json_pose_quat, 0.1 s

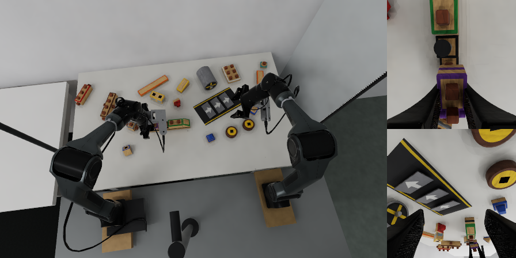R 358 -201 93, 11 50 -86, -98 17 -2, 80. L 324 160 66, 12 -12 -99, -99 -1 -12, 31. Camera -46 -5 908, 37 -2 -93, -9 -100 -2
{"right": {"position": [0.358, -0.201, 0.093], "rotation": [0.208, -0.623, 0.737, 0.162], "gripper": 0.080}, "left": {"position": [0.324, 0.160, 0.066], "rotation": [0.002, -0.706, 0.704, -0.085], "gripper": 0.031}}

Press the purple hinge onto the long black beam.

{"right": {"rotation": [0.209, -0.622, 0.737, 0.161], "gripper": 0.081}, "left": {"position": [0.325, 0.159, 0.063], "rotation": [0.003, -0.705, 0.703, -0.087], "gripper": 0.000}}
